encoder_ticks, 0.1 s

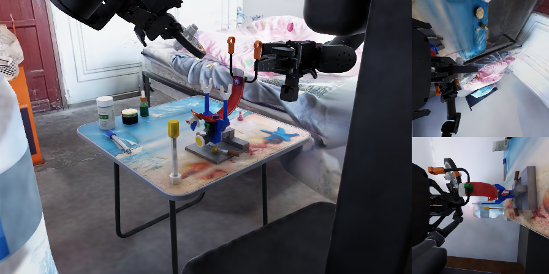R joints -43 -60 106 -90 123 53 -40, 294 -109 237, 1 100 2, -100 1 0, 5. L joints -56 69 -76 -115 117 25 -4, 429 77 334, 33 -86 -39, -47 -51 72, 18. Camera -349 657 461, 69 -61 -40, -66 -75 0
1555,1362,3254,1023,3451,2654,1591,5,1407,2828,1183,736,3378,2332,2005,18

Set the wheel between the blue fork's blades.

1555,1362,3254,1023,3451,2654,1591,0,1376,2869,1200,694,3318,2372,1952,0
